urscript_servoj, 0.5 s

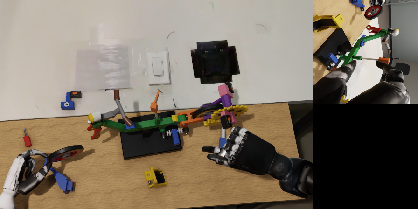R joints -36 -67 51 -32 -35 -2 -31, 332 -122 257, 36 81 -46, 24 40 88, 31, tips 15 86 170, 14 133 189, 6 91 124, -8 97 116, -31 110 118. L joints -6 58 -31 -5 -33 -17 13, 394 265 124, 28 -96 -4, 96 27 8, 11, tips -11 101 161, -12 140 168, -3 110 116, 11 112 111, 35 114 109. Camera 139 15 1118, 35 -4 -94, -12 -99 0
servoj([-0.6226, -1.1754, 0.8823, -0.5587, -0.6140, -0.0268, -0.5396]) # right
rq_move(173) # right
set_thumb([0.015, 0.086, 0.170]) # right
set_index([0.014, 0.133, 0.189]) # right
set_middle([0.006, 0.091, 0.124]) # right
set_ring([-0.008, 0.097, 0.116]) # right
set_little([-0.031, 0.110, 0.118]) # right
servoj([-0.1112, 1.0076, -0.5497, -0.0931, -0.5720, -0.2921, 0.2220]) # left
rq_move(226) # left
set_thumb([-0.011, 0.101, 0.161]) # left
set_index([-0.012, 0.140, 0.168]) # left
set_middle([-0.003, 0.110, 0.116]) # left
set_ring([0.011, 0.112, 0.111]) # left
set_little([0.035, 0.114, 0.109]) # left

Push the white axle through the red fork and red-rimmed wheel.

servoj([-0.6227, -1.2676, 0.9296, -0.6294, -0.8464, 0.0561, -0.3354]) # right
rq_move(144) # right
set_index([0.014, 0.135, 0.189]) # right
servoj([-0.1479, 0.8805, -0.4692, -0.0152, -0.5566, -0.2360, 0.1406]) # left
rq_move(255) # left
set_thumb([-0.011, 0.101, 0.162]) # left
